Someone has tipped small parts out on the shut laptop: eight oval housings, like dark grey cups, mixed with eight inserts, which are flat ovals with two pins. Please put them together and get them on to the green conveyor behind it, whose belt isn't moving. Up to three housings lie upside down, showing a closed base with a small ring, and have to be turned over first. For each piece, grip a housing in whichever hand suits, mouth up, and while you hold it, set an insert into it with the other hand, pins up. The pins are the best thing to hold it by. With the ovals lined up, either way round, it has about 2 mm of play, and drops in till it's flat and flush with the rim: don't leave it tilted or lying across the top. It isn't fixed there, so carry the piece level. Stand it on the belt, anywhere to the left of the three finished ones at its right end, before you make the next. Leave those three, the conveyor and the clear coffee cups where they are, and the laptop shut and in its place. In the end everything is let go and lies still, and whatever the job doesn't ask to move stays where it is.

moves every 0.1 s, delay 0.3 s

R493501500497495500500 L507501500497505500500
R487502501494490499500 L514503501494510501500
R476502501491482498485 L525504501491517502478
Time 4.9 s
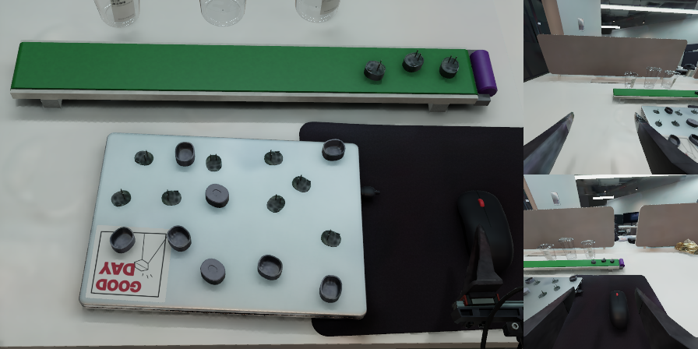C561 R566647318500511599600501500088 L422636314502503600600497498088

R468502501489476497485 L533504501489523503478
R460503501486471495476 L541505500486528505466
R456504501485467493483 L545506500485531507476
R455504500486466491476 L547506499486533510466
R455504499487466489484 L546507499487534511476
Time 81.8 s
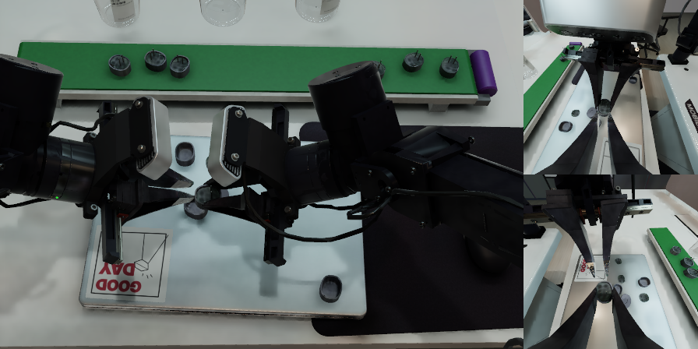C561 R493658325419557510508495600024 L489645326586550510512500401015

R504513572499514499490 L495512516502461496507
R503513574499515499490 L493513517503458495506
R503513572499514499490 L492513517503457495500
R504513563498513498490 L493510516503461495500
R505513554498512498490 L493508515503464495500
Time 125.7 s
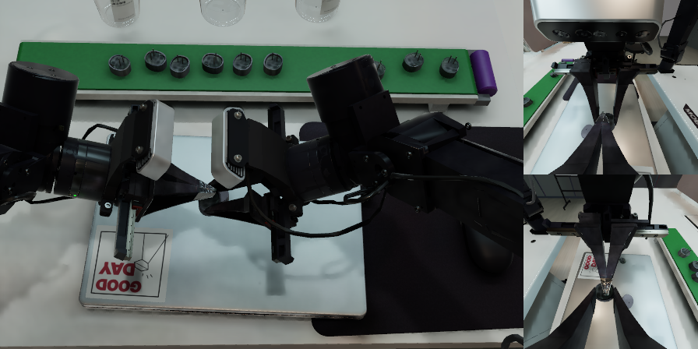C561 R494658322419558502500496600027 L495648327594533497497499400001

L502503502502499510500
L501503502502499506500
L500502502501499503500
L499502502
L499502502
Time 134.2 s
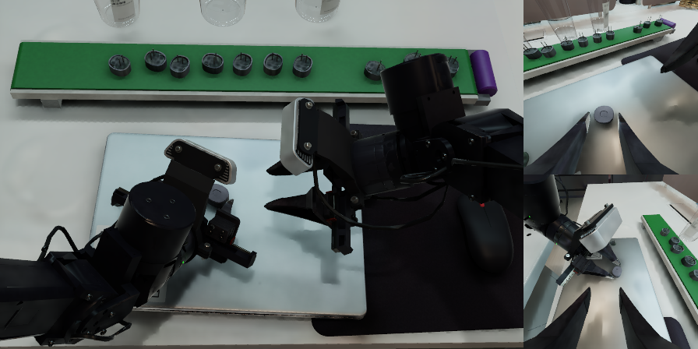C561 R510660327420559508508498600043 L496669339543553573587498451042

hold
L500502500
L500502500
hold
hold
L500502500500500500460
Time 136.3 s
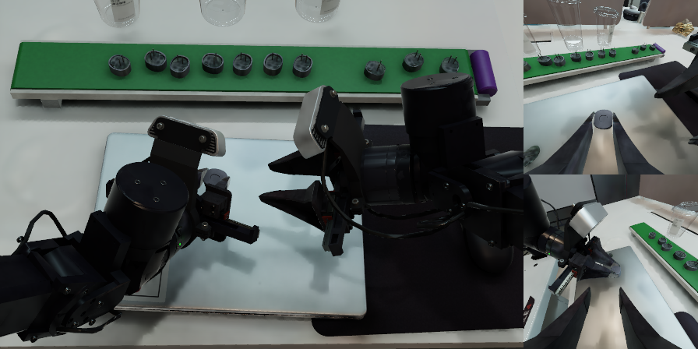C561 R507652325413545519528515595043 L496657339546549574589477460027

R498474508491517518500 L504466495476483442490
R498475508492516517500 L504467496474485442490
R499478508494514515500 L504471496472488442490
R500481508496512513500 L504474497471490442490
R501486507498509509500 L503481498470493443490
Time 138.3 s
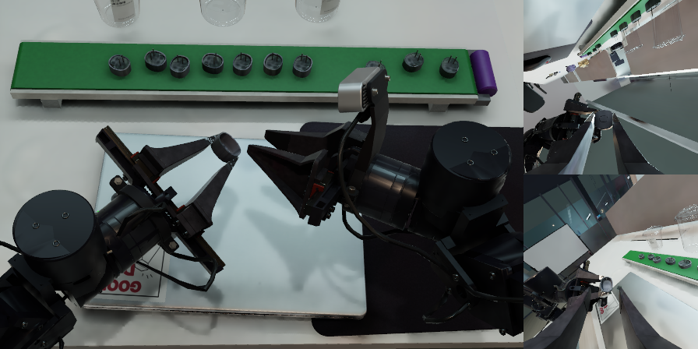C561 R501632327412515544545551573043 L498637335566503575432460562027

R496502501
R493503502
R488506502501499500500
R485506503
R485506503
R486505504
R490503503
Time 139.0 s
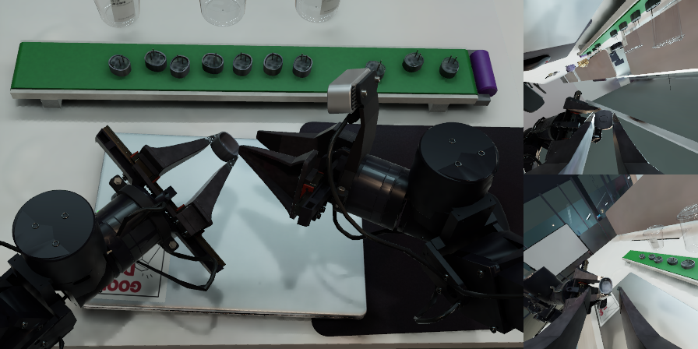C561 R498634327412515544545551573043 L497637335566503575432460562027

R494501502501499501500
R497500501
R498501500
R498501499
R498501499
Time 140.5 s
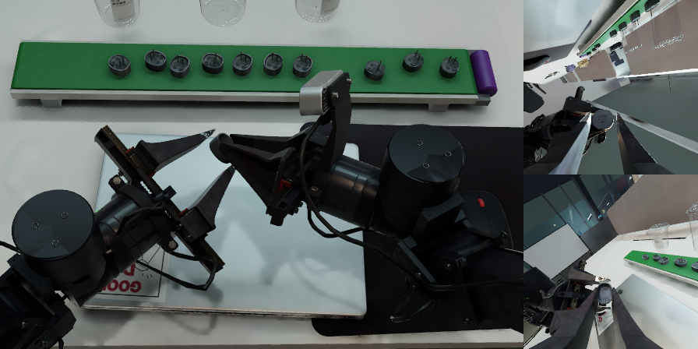C561 R493636328411514544544551574023 L497637335566503575432460562038

R503503500501499497490 L479504482
R504506500503497495490 L476505480501500501500
R509517498507488484490 L483504485509503513500
R514526497512481475490 L490502491517505523500
R518537494517473467490 L496506496526508537500
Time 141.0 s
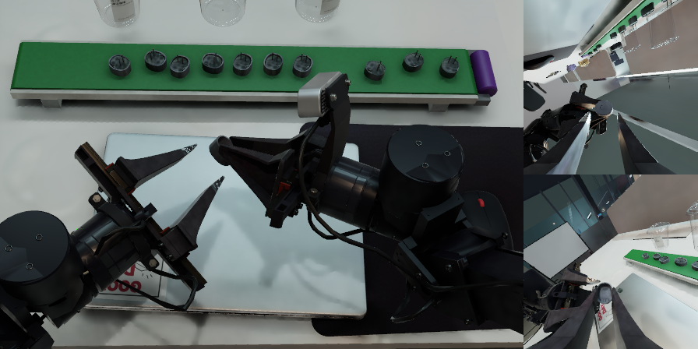C561 R493637328411516543545549575023 L492637330566502575432460561040

R520543491520468464490 L499509498532510545500
R519541489518468469490 L500509499537514549500
R517536487515471475490 L500509498539516549500
R510521489509481486490 L495515500540518548500
R505509492504490494490 L489519503541520547500
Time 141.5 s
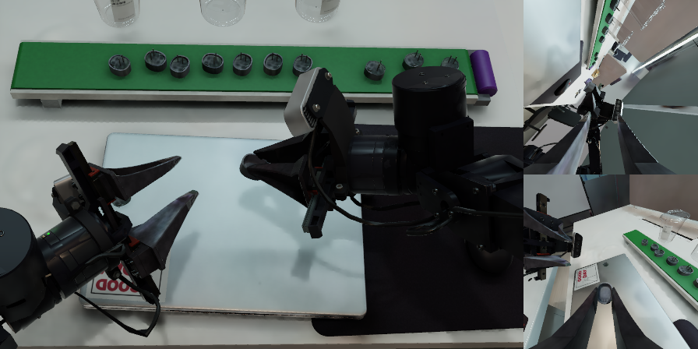C561 R504652329414546521529512595023 L488636327571509570466418545040

R501502497501496498490 L482524505542522545500
L480527506542524544500
L476531508543526543494
R501502499 L474532509543529542494
L473533508544531540487
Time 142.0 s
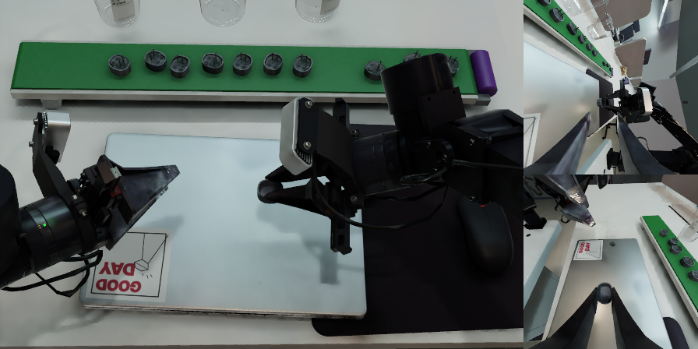C561 R510659327419559509509497600023 L483641329578524558539409485040

L473533507544533538490
L475530507536529531492
L477527506528525524500
L482522504516515513500
L485519502506508505500
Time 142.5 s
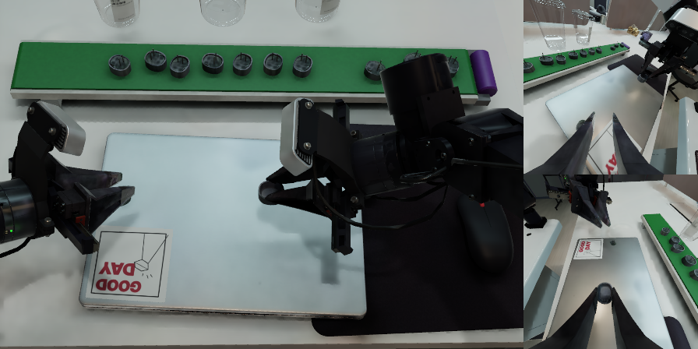C561 R510660327420559508508498600023 L471654334579541545558475422026

L492511500502504501500
L497505499
L501501498
L501502497
L501502497
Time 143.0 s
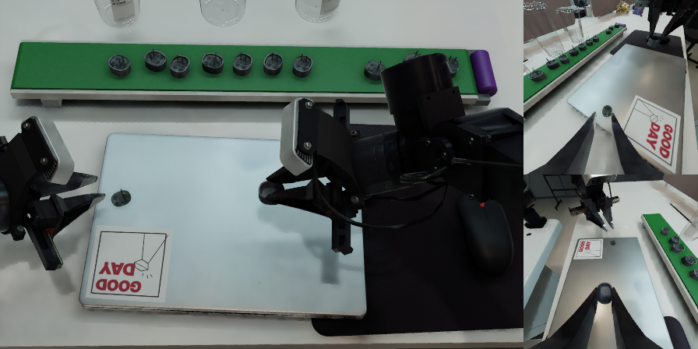C561 R510660327420559508508498600023 L463662336578547541546500411024

L501502497
L501502498
L501501498
hold
hold
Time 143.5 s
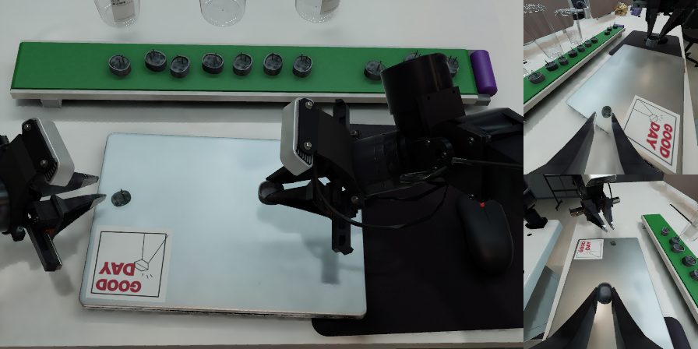C561 R510660326420559508508498600023 L463662336579546540545500411024

hold
hold
L504505502
L507510504
L511514507
L513516509
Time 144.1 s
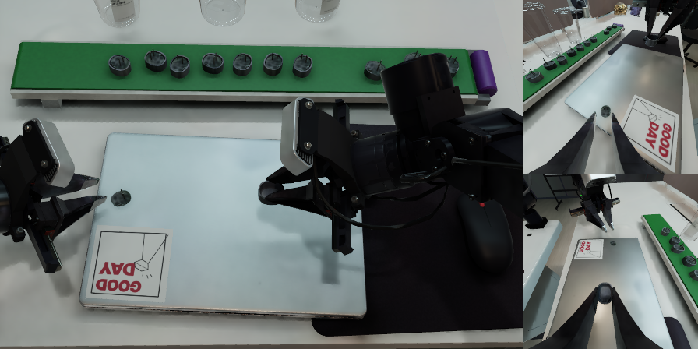C561 R510660326420559508508498600023 L463663336579546539545499411024

L510513509
L506508508
L502504506
L501502505
L500501504
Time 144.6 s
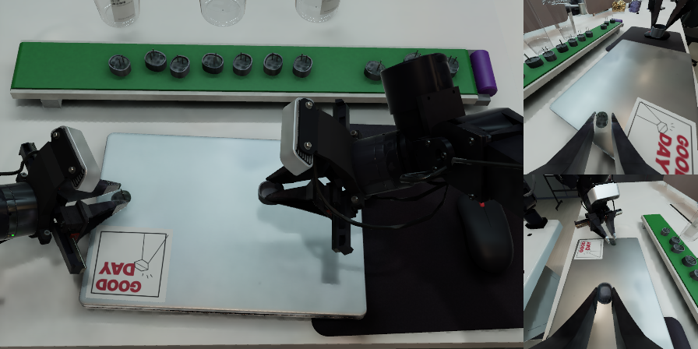C561 R510660326420559508508498600023 L468669338580546538544499410024

L500500503
L500500503
L500500503
L499500503
L499501502
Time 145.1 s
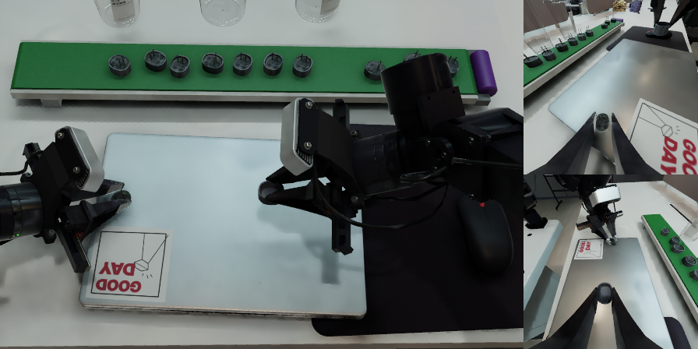C561 R510660326420559508508498600023 L469670338580546538544499410024

L500501502500500500477
L500500501500500500477
L500500500500500500489
L500500500499500500494
L500500500499500500494
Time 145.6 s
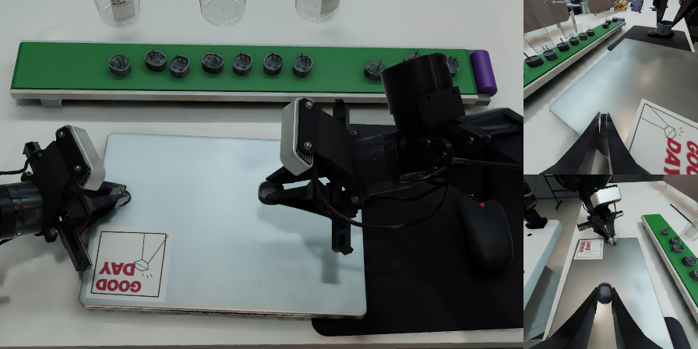C561 R510660326420559508508498600023 L469670339579546539545500410009

L500501500500500500494
R483497496501498500490 L500494499
R466495492501495501490 L500487500
R457494491502494501490 L510467491500509501494
R458495493502496500490 L519451483499519501494
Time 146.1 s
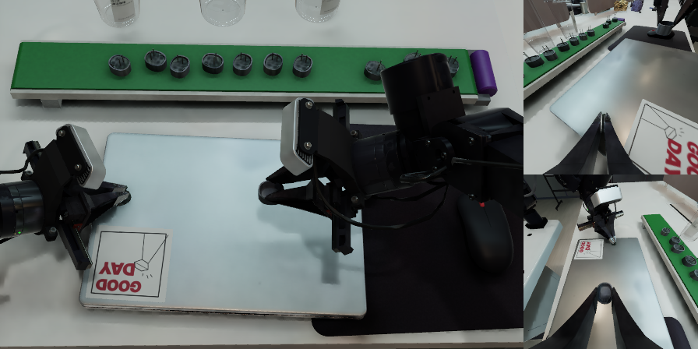C561 R510660326419559507508498600023 L469670339579546539545499410007

R476497498 L535446470499530501494
R492499502 L544452461498536501494
R501502505500503498490 L539471466497529501494
R501502504 L529486475498519500494
R501501503 L516499487498509501494
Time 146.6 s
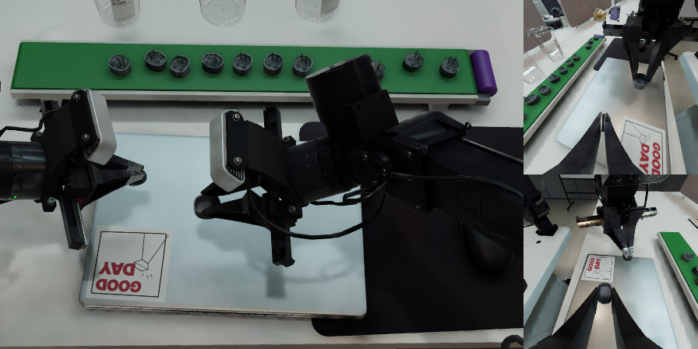C561 R494657321418557500497496600023 L478650335586547519521502402007

R500501502 L509500494499504500494
L504500498
hold
hold
hold
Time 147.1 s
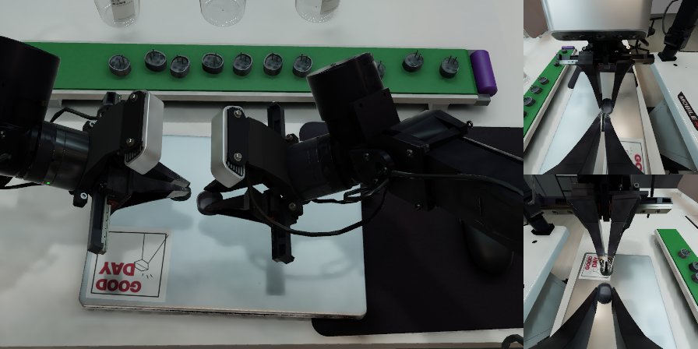C561 R494658322419558502500496600023 L489645327588548499499500400007

hold
L506500499500501495494
L512502499500501491494
L517503498499500489494
L518501499499500489494
L515500500500500490494
L512501500500500492494
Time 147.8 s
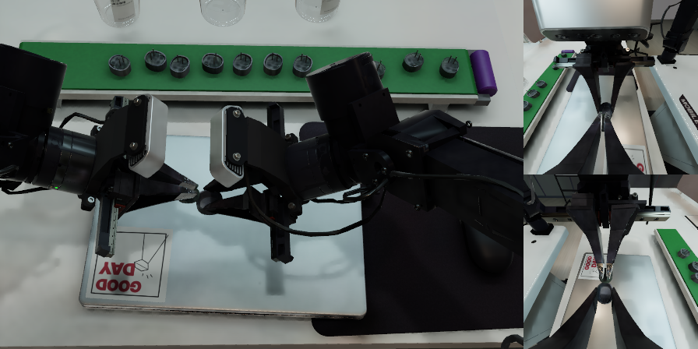C561 R494658322419558502500496600023 L492646327590543499498501400007

L507503500500500495494
L503504500
L500503499
L498503499
L496502499
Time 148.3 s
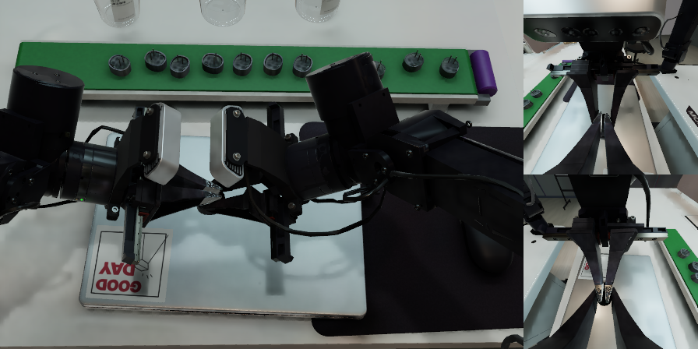C561 R494658322419558502500496600023 L497647327595532499498501400007

L494502499
L493502499499500503494
L494503498499500506494
L496503499500500510494
L498503500500500512494
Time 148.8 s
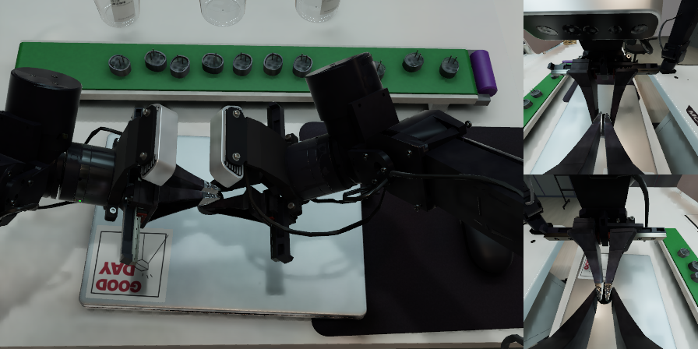C561 R494658322419559502500496600023 L496648327595532498498501400007

L500504500500499512494
L502504500501499510494
L501503500501499506494
L499502499500499503494
L499502500
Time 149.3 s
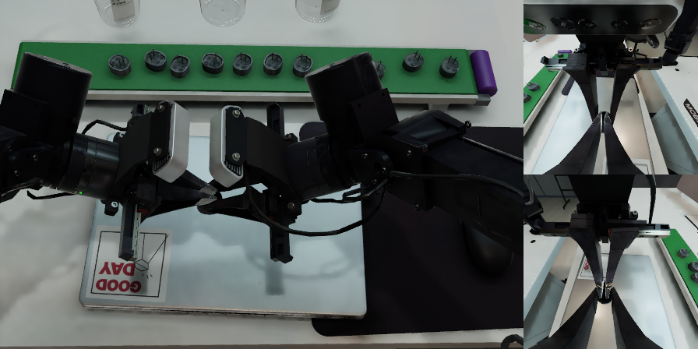C561 R494658322419559502500496600023 L496649327590544498498499400007

L499502500
L499502500
L499502500
L499502500
L499502500
L499502500
L499502500
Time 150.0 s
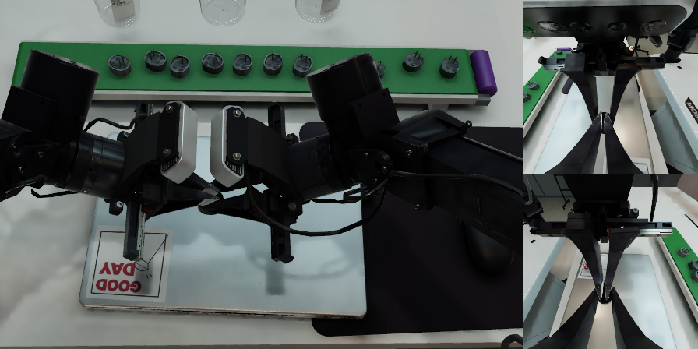C561 R494658322419559502500496600023 L497649327588547498498500400007

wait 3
L499501500500500501514
L499501500500500500509
L498498500500500500505
L497496500
L490490499
L483484499
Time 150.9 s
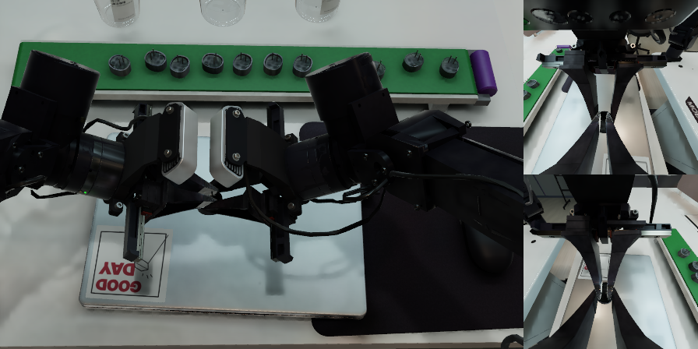C561 R494658322419558502500496600023 L496649327588548499499500400011

R510503511500505499490 L469482500500493499518
R516504520500510499490 L463480499501487498516
R524506533500517499490 L457487498501476498523
R530508543500523498490 L455494499501467498516
R538508554500528498490 L455496502501463498515
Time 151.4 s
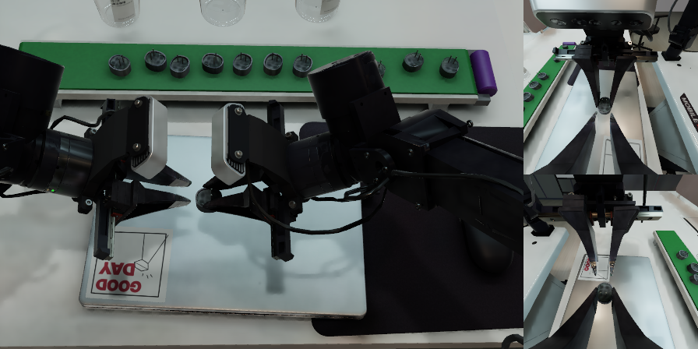C561 R495657324418557503502496600023 L487646326586550504505499400024

R543509561499532498490 L454496505501462498508
R546511565499534499490 L462496505501468498505
R548513567498535499490 L471496504501475498500
R547509566499535499490 L486495504501487498500
R546508564500534499490 L496495503502495498500
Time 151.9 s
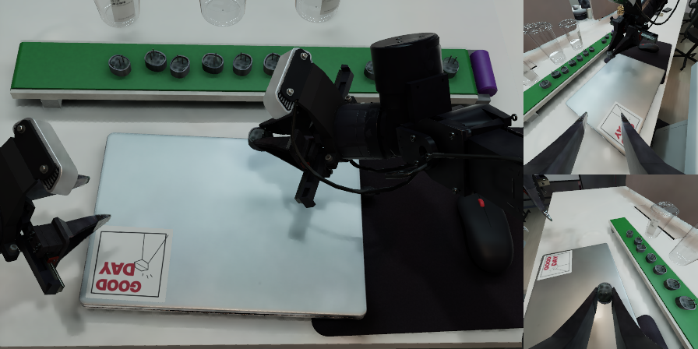C561 R508659346425557534538496592023 L465646325571552548556500417049

R541507555500530499490 L502495502502500498500
R538508549500527499490 L502494502502501498500
R528509535500521499490 L503493502502501498500
R521511525500516499490 L503493502502502498500
R511514513500509499490 L503494502502502498500
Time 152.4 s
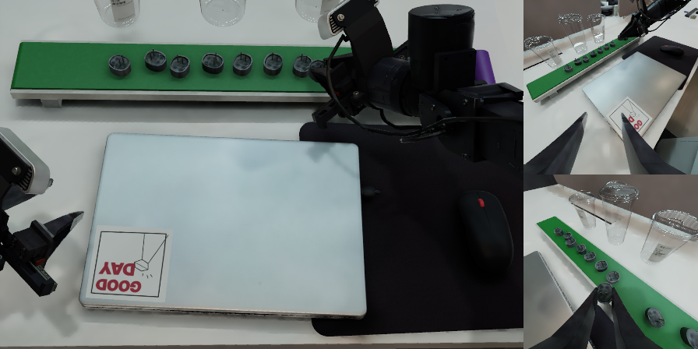C561 R524663375449557564577497564023 L458646325561552560570500428049

R507515507500506499490 L502495501
R504515503500504499490 L501497501
R503517501500504498490
R503514501500503498490
R503511502500503498490
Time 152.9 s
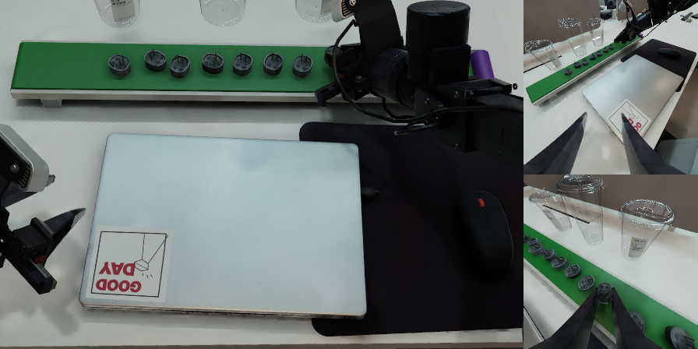C561 R528668383458557570585497553023 L459645325563550560569500427049

R504506502500503499490
R505505502500503499490
R505504502500503498514
R505504502500503498513
R505504501500503498510
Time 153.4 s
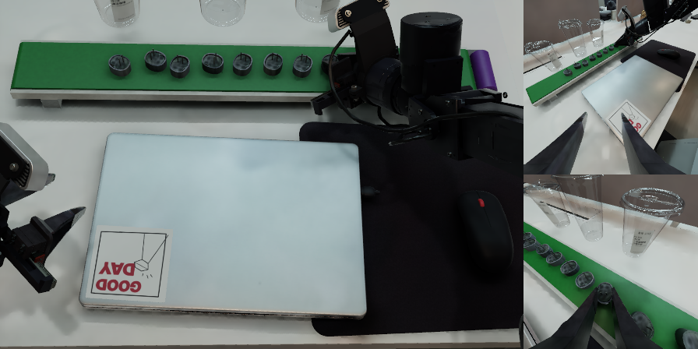C561 R528671383458557571585497552023 L459645326563550559569500427049

R505504501500503498500
R503504501
R502502501
hold
hold
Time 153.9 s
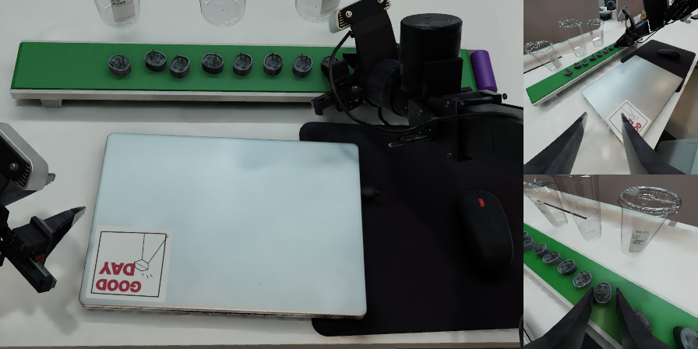C561 R529672383460558571586496551034 L459645326563550560569500427049

hold
R501494498
R502488496
R505479488
R507472482
R511473462500497501510
R513476445500495501510
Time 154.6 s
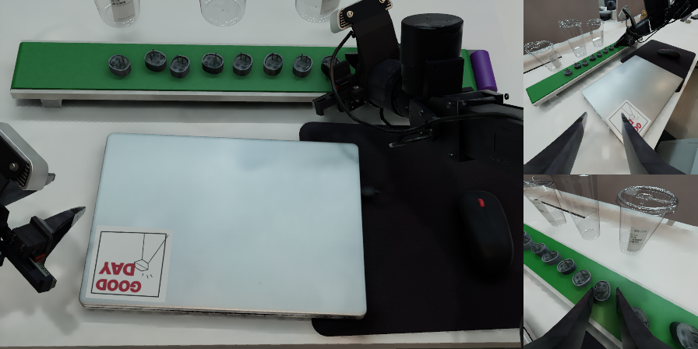C561 R530671382461558572586496550034 L459645326563550560569500427049

R512480434501494502512
R512482432502493502507
R508486444501494501500
R506489456501494501500
R503496475500496500500
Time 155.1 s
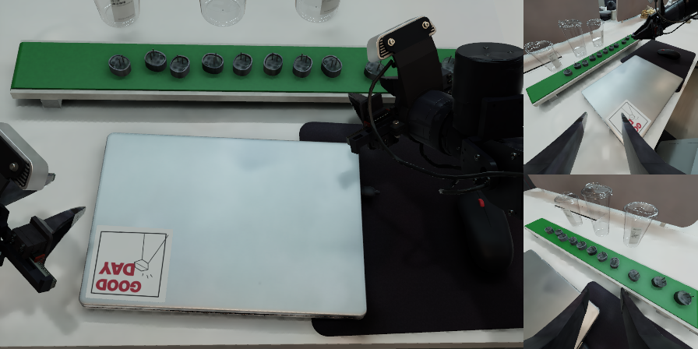C561 R536659360458557571585497553048 L459645326563550560569500427049

R500500490
R499501497
R499500498
R498500498
R499500498
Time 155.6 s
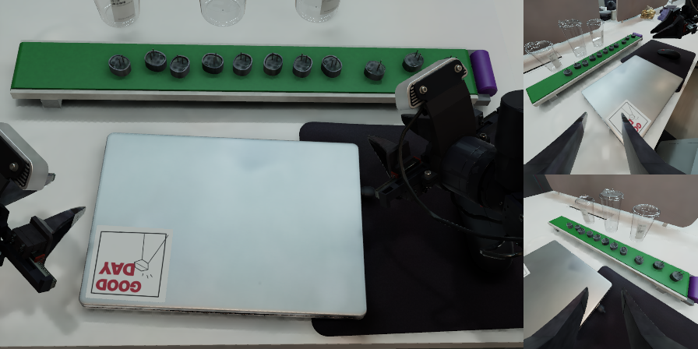C561 R539655346454555570582497557050 L459645326563550560569500427049

hold
hold
hold
hold
hold
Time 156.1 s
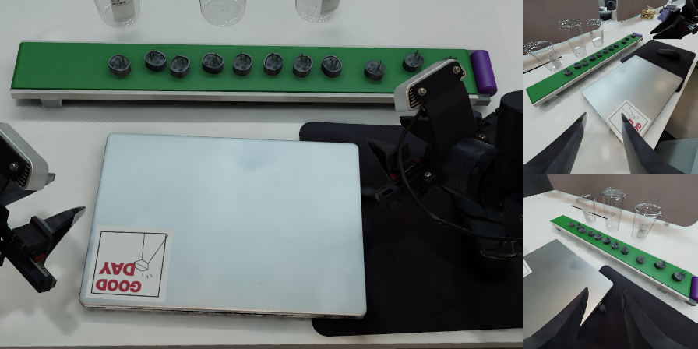C561 R539655345453555569582497558050 L459645326563550560569500427049

hold
hold
hold
hold
hold
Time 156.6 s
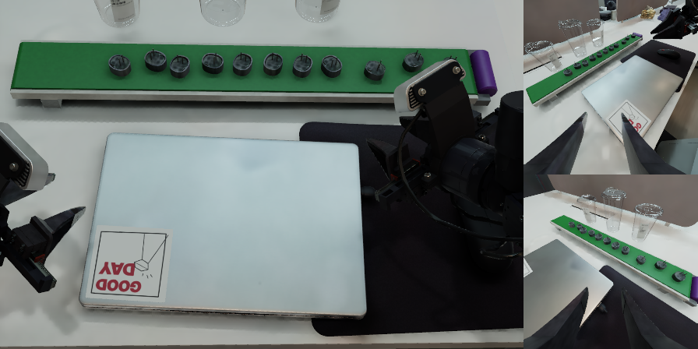C561 R539655345453555569581497558050 L459645326563550560569500427049

hold
hold
hold
hold
hold
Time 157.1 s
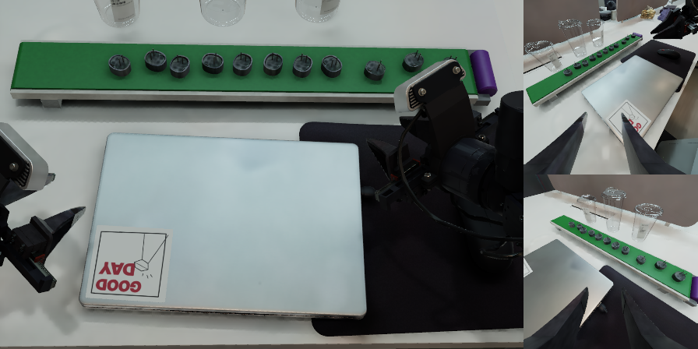C561 R539655345453555569581497558050 L459645326563550560569500427049

done
